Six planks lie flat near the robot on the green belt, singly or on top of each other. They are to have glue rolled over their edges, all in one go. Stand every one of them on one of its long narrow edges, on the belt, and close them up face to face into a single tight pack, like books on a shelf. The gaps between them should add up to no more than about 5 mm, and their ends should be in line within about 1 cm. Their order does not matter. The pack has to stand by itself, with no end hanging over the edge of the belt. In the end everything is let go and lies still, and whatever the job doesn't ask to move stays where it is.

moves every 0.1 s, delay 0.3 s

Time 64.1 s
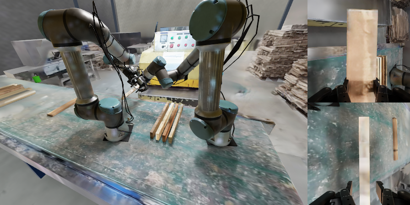C532 R458604466436571530436429529050 L469605488564571471565430470049

hold
R500500500500500500466
R500500500500500500482
R500500500500500500482
R500500500500500500482
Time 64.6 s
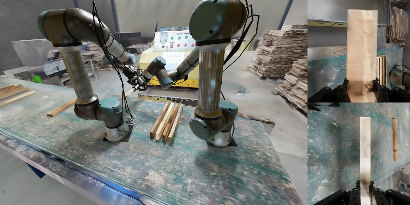C532 R458604466436571530436429529018 L469605488564571471565430470049

L500500500500500500532
L500500500500500500532
R504504498 L496495502500500500532
R509508497499500499490 L491490504500500500532
R522513490497500494490 L475482509500500501531
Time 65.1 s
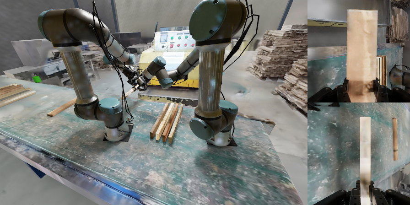C532 R458604466436571530436429529018 L469605488564571471565430470049

R535516485495499489490 L460475513501500502516
R550518472491499480490 L437483513502500505500
R562519461489498473490 L418493511504499508500
R568520444486497468490 L404505509505499511500
R570520430485497464490 L394514507505499513500
